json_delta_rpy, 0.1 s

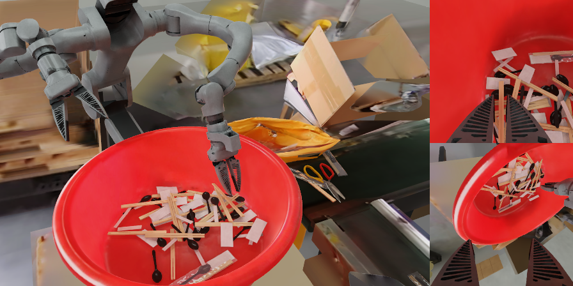R 332 -331 373, 78 -1 -62, 33 86 39, 119. L 606 14 104, 45 -8 -89, -18 -98 0, 25. Camera 1246 -651 927, -61 55 -56, 67 74 0

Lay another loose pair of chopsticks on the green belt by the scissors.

{"left": {"position": {"x": 1.2, "y": -0.5, "z": -9.6}, "grip": 0.22}}
